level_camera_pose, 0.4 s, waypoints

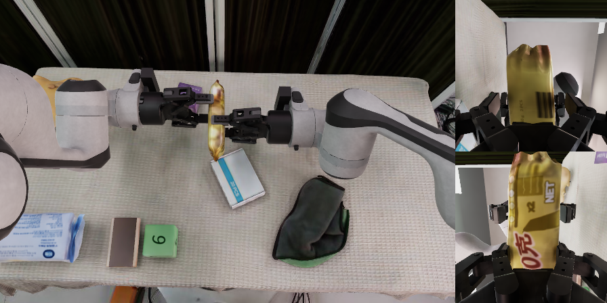R -11 676 322, -100 1 1, 1 100 -1, 51. L -28 675 365, 100 0 -1, 0 -100 0, 85. Camera 843, 1 93 36, 100 -1 0
R497669331400501501501600499051 L493669341600500499500400500085

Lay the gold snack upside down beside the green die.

R497669331400501501501600498011 L495669341600499499499400500045
